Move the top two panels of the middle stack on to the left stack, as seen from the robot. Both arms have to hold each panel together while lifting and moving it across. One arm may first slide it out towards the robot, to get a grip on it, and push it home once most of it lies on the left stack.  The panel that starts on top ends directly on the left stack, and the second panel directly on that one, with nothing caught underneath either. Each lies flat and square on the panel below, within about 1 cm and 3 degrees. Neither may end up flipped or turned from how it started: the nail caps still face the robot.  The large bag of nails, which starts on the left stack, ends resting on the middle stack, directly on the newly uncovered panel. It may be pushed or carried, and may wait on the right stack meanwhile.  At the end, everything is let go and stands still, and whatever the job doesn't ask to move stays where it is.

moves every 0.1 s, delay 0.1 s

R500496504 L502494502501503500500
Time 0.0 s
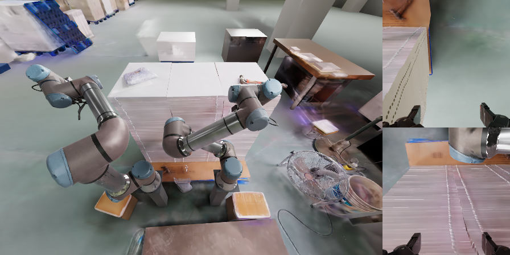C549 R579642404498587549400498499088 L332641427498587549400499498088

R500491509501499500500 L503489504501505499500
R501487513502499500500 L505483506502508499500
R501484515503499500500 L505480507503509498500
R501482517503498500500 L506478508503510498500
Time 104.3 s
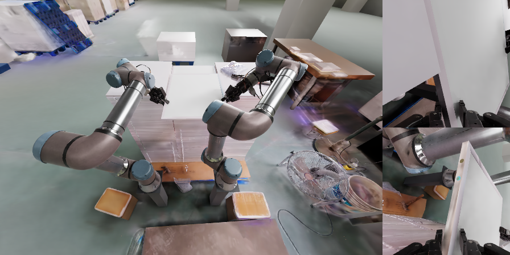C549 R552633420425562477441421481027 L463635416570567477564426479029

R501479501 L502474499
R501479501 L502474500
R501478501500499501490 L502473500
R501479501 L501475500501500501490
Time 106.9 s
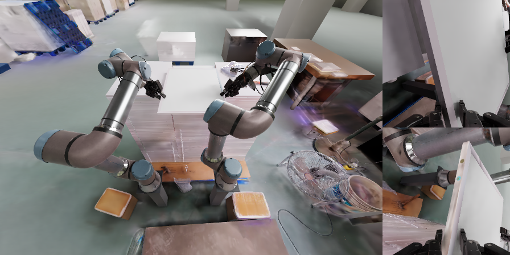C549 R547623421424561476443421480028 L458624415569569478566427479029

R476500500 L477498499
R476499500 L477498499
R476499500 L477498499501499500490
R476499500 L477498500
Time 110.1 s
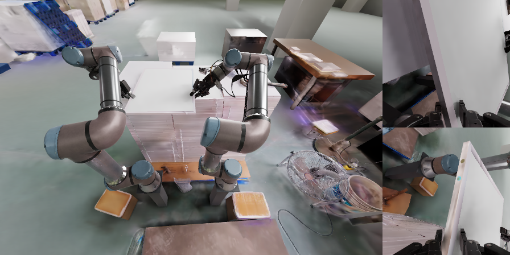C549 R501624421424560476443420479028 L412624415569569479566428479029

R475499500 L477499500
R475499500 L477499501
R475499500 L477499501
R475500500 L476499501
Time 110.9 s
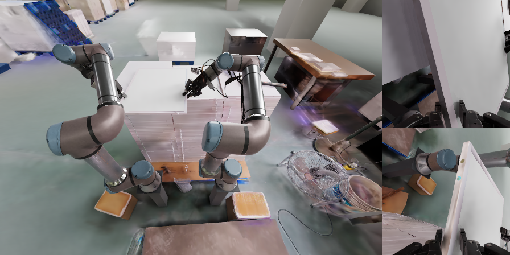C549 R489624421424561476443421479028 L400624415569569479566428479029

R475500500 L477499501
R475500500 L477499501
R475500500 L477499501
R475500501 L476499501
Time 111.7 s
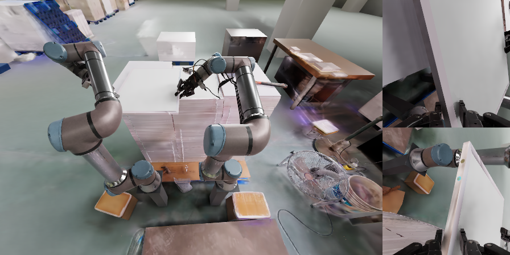C549 R478624422424561476443421478028 L389624415569569479566428479029

R475500500 L477499500
R475500500 L477499500
R475500501 L477499500
R475500501 L476499500
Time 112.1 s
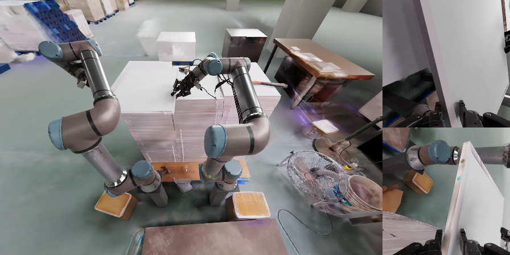C549 R472624422424561476443421479028 L383624415569569479566428479029

R474500501 L476499500
R474500501 L476499500
R474500501 L475499500
R474500500 L475499500
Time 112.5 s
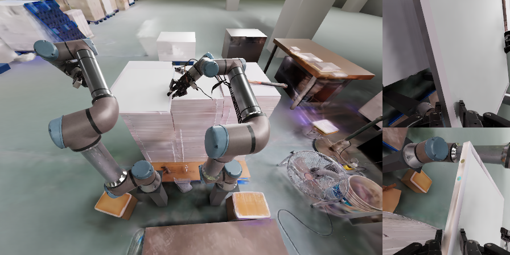C549 R466624422424561476443421478028 L377624415569569479566428479029

R475500500 L477499500
R476500500 L477500500
R476501501 L477500500
R477505501 L479504500
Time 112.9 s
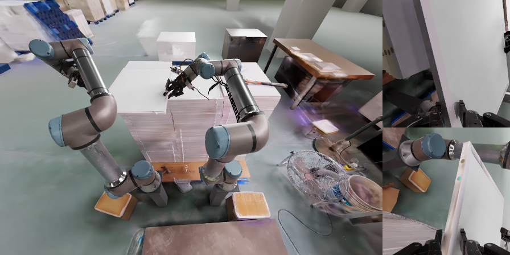C549 R460624422424561476443421479028 L371624415569569479566428479029

R479508501 L480508500
R484512501 L486511500
R489514500 L491514500
R493513501 L495512500
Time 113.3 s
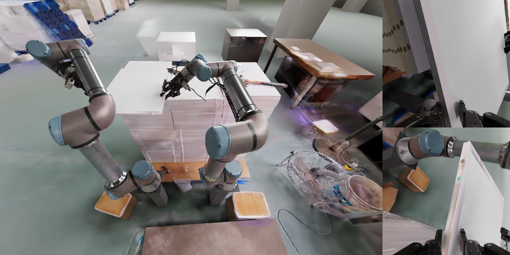C549 R456626422424561476443421479028 L366626415569569479566428479029

R496511500 L497511500
R498507500 L499507500
R498504500 L500503499
R499502500
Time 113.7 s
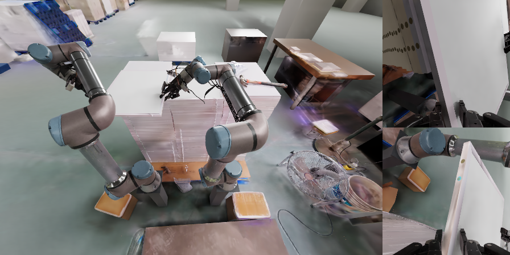C549 R454629422424561476443420479028 L365629415569569479566428479029

hold
R499500500500500501529 L501499499500500500540
R499499500500500501529 L501499499500500500540
R499499500500500501529 L501499499500500500540
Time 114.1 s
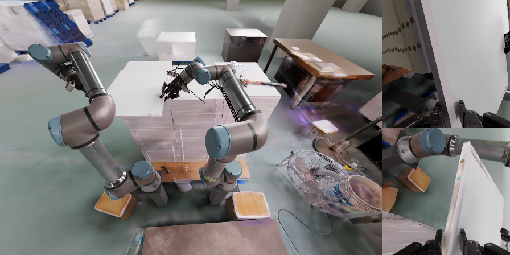C549 R454629422424561476443420479028 L365629415569569479566428479028

R499499501500500501529 L501499499500500500540
R500500501500500500520 L500499499500500500540
R500501501500500500507 L500500499500500500537
L500500500500500500522
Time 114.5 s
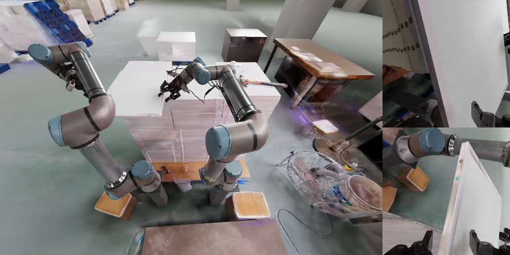C549 R454629422424560476444420478057 L366629415569569479566428479067

L500500500500500500520
L500500500500500500513
hold
hold
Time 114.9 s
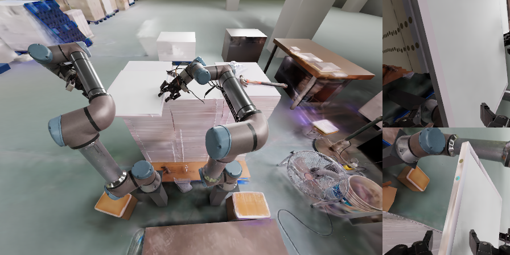C549 R454629422424560476444420478056 L366629415569569479566428479088

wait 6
R504495501 L498496496
R508491502 L497491492
R512487503 L495487489
R515483504 L494484487
R516483504 L494483487
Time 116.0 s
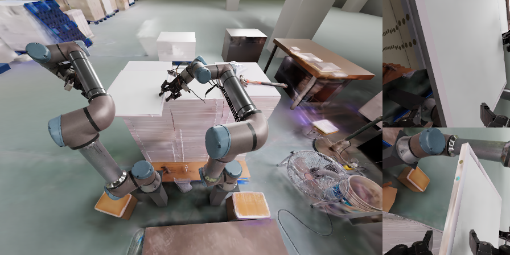C549 R456628422424560476444420479056 L365627414569569479566428479088

R515481504 L495483486
R514480504 L495483485
R512478504 L496483485
R512478504 L496482484
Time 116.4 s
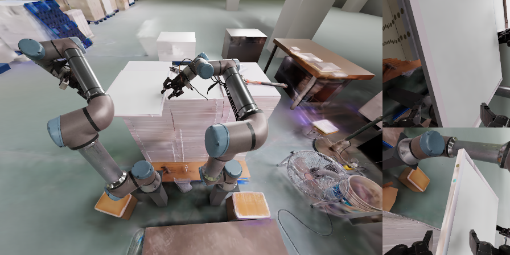C549 R459624423424560476444420479056 L364623410569569479566428479088

R511478503 L497483485
R513482506501501499500 L500485484500499502500
R515487509502502498500 L504487484501498504500
R517491511503503497500 L507488484501498506500
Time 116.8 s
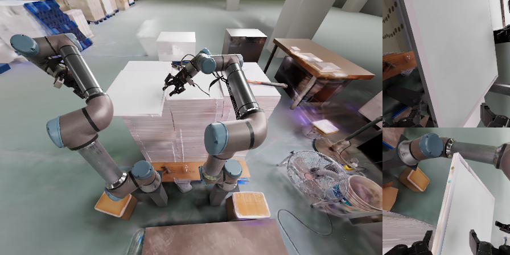C549 R462619424424560476444420479056 L363619406569569479566428479088

R518493513504503497500 L510487482501497507500
R518494513504503497500 L511489483501497507500
R519495513504503497500 L513492484501497508500
R519495514504503497500 L515494485501497508500
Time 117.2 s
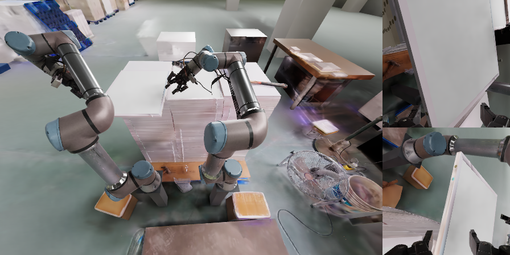C549 R467618427425563479441422478056 L365616402566573481570432480088

R520496514504502498500 L517496486501497509500
R520497515504502498500 L519497487501497509500
R520497515504502498500 L520498487501497509500
R519497514504503497500 L519498487501497509500
